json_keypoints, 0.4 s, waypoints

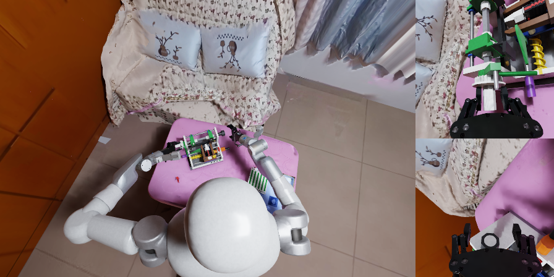R 531 -120 142, 65 39 -65, -63 -20 -75, 66. L 463 191 140, 53 -64 -56, -80 -15 -58, 30. Camera 46 33 1262, 37 -1 -93, -7 -100 -2
{"right": {"points": [452.7, -166.9, 219.5, 558.2, -111.7, 173.9, 503.9, -128.6, 109.2]}, "left": {"points": [399.6, 267.6, 206.6, 443.5, 187.4, 124.9, 483.5, 195.2, 154.2]}}

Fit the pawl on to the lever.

{"right": {"points": [442.0, -176.6, 237.7, 544.8, -117.8, 189.0, 499.3, -159.1, 124.6]}, "left": {"points": [387.7, 315.9, 206.0, 422.6, 238.4, 118.7, 458.0, 239.4, 142.3]}}
